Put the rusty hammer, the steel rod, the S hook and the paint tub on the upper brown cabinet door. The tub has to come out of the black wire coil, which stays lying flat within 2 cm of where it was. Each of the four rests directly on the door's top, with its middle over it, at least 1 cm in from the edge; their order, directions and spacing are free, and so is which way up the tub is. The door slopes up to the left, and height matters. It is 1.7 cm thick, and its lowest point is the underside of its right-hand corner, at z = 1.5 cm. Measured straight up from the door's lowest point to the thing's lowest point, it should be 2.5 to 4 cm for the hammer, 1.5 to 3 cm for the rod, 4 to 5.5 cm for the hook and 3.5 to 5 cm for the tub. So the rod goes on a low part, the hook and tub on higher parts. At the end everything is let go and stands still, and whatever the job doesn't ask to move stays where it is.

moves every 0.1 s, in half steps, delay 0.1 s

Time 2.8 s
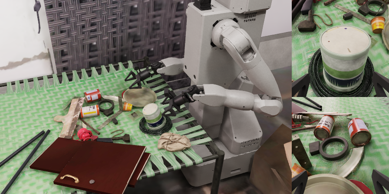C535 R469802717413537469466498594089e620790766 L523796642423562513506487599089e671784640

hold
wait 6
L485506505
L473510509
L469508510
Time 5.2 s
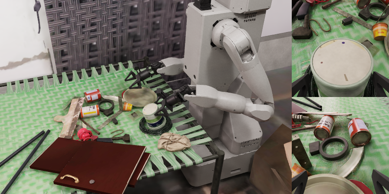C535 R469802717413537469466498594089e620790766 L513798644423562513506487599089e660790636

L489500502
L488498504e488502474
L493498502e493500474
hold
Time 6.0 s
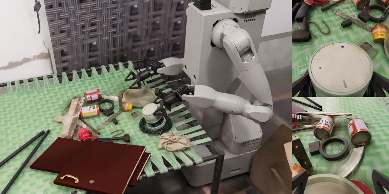C535 R469802717413537469466498594089e620790766 L510798645423562513506487599087e658791633

L500500500500500500460
L492488499
L482474496
L484450496
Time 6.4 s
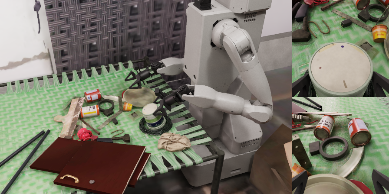C535 R469802717413537469466498594089e620790766 L510798645424564513505486599087e656790628

L487428495
L491396495495504507490e441470335
L491376497497504508490e427466341
L491404495497502508490e443474389
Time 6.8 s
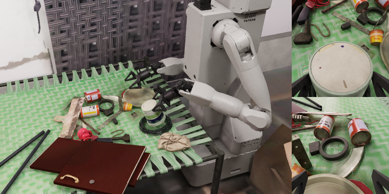C535 R469802717413537469466498594089e620790766 L509789645425565513505486599087e650789613

L493436495497502508490e465484440
L494472498
L499490504
L499490504
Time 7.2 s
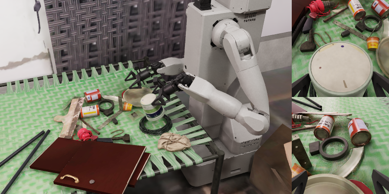C535 R469802717413537469466498594089e620790766 L509780644424563513506488599087e644786600

L499490504
L497490501
L497490501
L499492502
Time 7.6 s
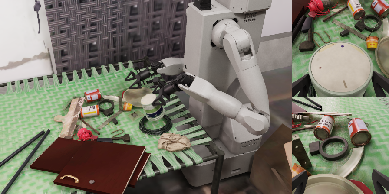C535 R469802717413537469466498594089e620790766 L509780644424563513506487599087e644786601

L497492501
L498496499
hold
hold
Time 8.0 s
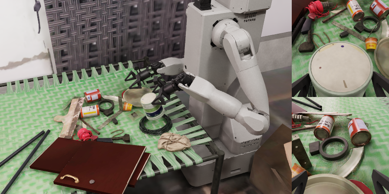C535 R469802717413537469466498594089e620790766 L508779645423563513506487599087e643786600

hold
L481500476497498501490
L462500452494494504490
L449500436493490506490e464476436
L448500434493492506490e463466422
L450500433492494505490
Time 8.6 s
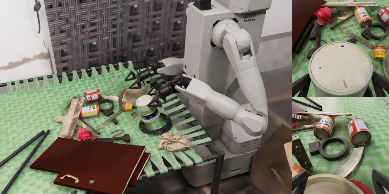C535 R469802717413537469466498594089e620790766 L501779637421560509502488599087e639784596

L449500430489492507490
L450502439493492506490e466470447
L451502443493494506490e465462438
L452498429490492505490
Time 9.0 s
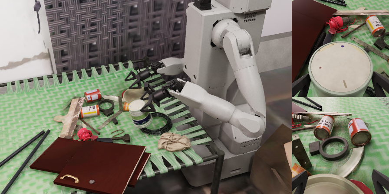C535 R469802717413537469466498594089e620790766 L492779626418557503499492600087e633780586

L448496421489488507490
L448496434493490508490e468478467
L449500443495494507490e467474462
L450496434493494506490
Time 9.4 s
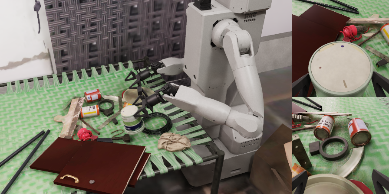C535 R469802717413537469466498594089e620790766 L481779613415553496493496600087e626775578

L449496426492490505490
L448496427491490507490
L449494436493492508490
L449496436493490506490
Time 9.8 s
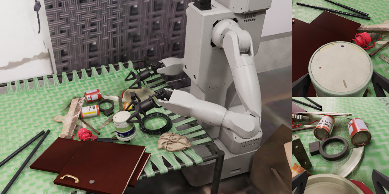C535 R469802717413537469466498594089e620790766 L472779599414549488487502599087e620772574

L448498438493492506490e464490487
L448496438493492508490e464490489
L449494436493492508490
L448492427491490507490
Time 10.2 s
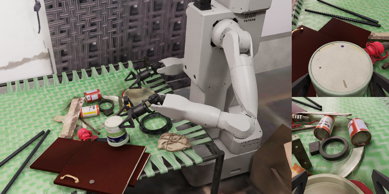C535 R469802717413537469466498594089e620790766 L463779590413546483483504598087e615772573

L448494432493490506490
L448494440495492507490
L448494438493492508490
L450494434493492508490
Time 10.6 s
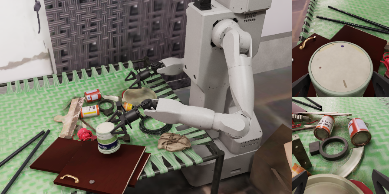C535 R469802717413537469466498594089e620790766 L454779578412541476477507597087e608771573

L450492433493490506490
L448490434493490508490e455504513
L448498438493492508490e454506515
L449508441496494505490
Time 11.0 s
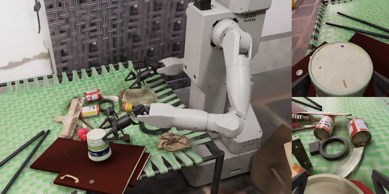C535 R469802717413537469466498594089e620790766 L443779564412535469471510595087e599771574

L452514440497494503490
L471504457497496503490
L478506462
L478514468
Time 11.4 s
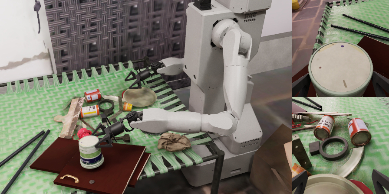C535 R469802717413537469466498594089e620790766 L437782557412534467469510595087e593771576

L478522462
L482518468
L483510477
L484504479
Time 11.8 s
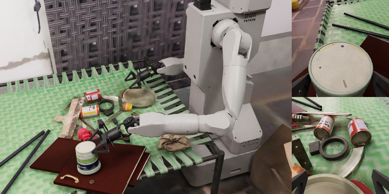C535 R469802717413537469466498594089e620790766 L433787551412535467469511594087e590770576

L489502483
L494504487
L495508490
L496512492
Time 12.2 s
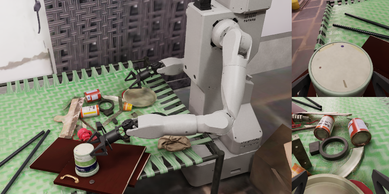C535 R469802717413537469466498594089e620790766 L432788550412534467469511594087e589770577

L496512492
L498510493
L500510494498498499514e499506508
L502508494e499506508
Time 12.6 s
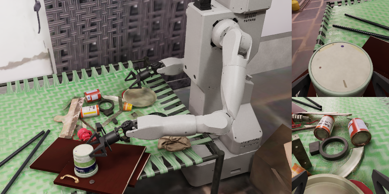C535 R469802717413537469466498594089e620790766 L431789549412533467469511594087e588770577

L502508494
L504510495
L504512495
L504512495
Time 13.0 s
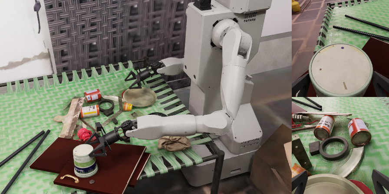C535 R469802717413537469466498594089e620790766 L431789549411532467468511594088e588771578

L503510497
L503508497
L503506497
L501506496
L501504498
L501502496
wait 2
L517486506
L536468513
L551454534501506498460
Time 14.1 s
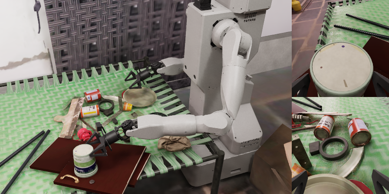C535 R469802717413537469466498594089e620790766 L434787551412533465467511594089e591771577

L559450547500510496460
L531480565497518490463
L502512575497524484483
L491522565497522484500
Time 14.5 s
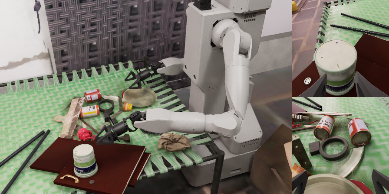C535 R469802717413537469466498594089e620790766 L441782558412538471475515596039e598769573

L485512569499522487500
L483510570497524486500e478498502
L483504564498522489500e477496504
L483510570498522489500
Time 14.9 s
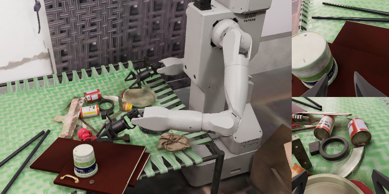C535 R469802717413537469466498594089e620790766 L439788570414548482491520598037e595768573

L484520577497524484500
L484516567499520487500
L481508563498520489500
L483512570497524486500
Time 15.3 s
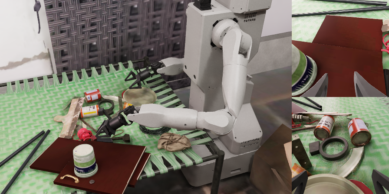C535 R469802717413537469466498594089e620790766 L437794584419558494509523597037e588766573

L485510565499522487500
L484510567499522487500
L483512570497522486500
L482510566499520487500
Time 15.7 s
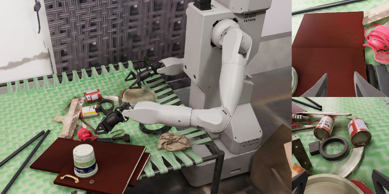C535 R469802717413537469466498594089e620790766 L435799596426568504526524594037e581763573

L481508570500522487500e450470496
L482512572499524487500e446464497
L483506564499522487500
L479502563499520487500
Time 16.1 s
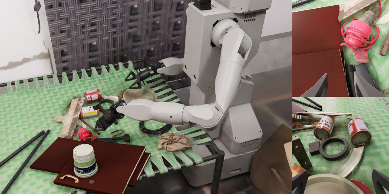C535 R469802717413537469466498594089e620790766 L433805609436576513543521588037e572758573

L480506571497522486500
L483508568499520487500
L483510575499522487500
L483514575497524484500e435462521
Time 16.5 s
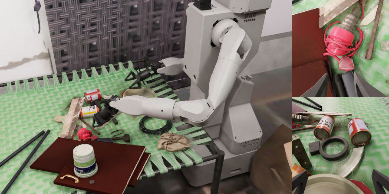C535 R469802717413537469466498594089e620790766 L430807620445581518554519582037e563754576

L486514567499522487500e437462519
L479500569500522487500
L477502568499522487500
L476504564496520488500
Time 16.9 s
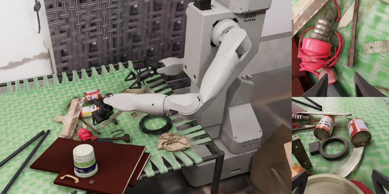C535 R469802717413537469466498594089e620790766 L428814632460589522569513571037e551749581

L482514560501514492500
L486520544503508497500
L494528528501506496500
L500528517501504496500e484494515
